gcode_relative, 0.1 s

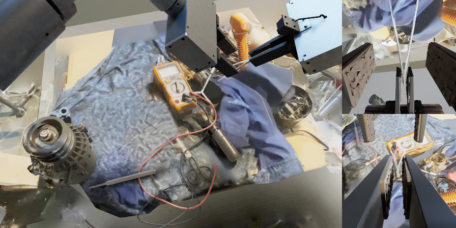R 495 -75 243, 22 67 -71, 95 -32 0, 8. L 508 -20 236, -21 -64 -74, 95 -32 1, 50. Camera 196 187 647, 47 -13 -87, -26 -97 0

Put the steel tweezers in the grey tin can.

T1 G91 G1 X0.0 Y0.0 Z0.0 A0.0 B0.0 C0.0 S0.0
T2 G91 G1 X0.3 Y1.2 Z3.7 A0.0 B0.0 C0.0 S50.3
